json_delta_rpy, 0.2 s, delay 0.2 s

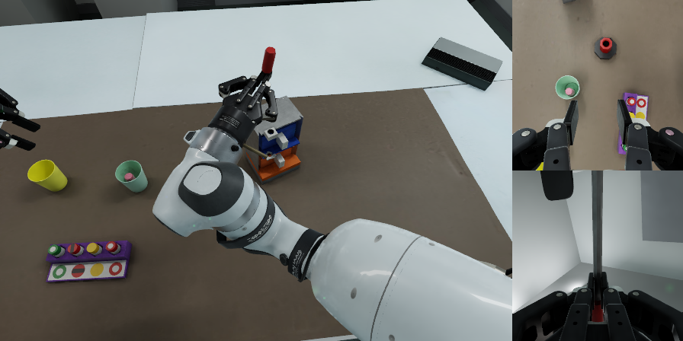R 604 -70 410, 82 -56 13, 54 83 16, 9. L 512 380 393, 4 -49 -87, -100 -7 0, 42. Camera 145 -5 810, 51 -5 -86, -10 -99 0

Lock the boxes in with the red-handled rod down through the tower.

{"right": {"position": {"x": -0.2, "y": -0.2, "z": -3.4}, "rotation": {"roll": 0.1, "pitch": 0.0, "yaw": 0.0}, "grip": 0.00}}
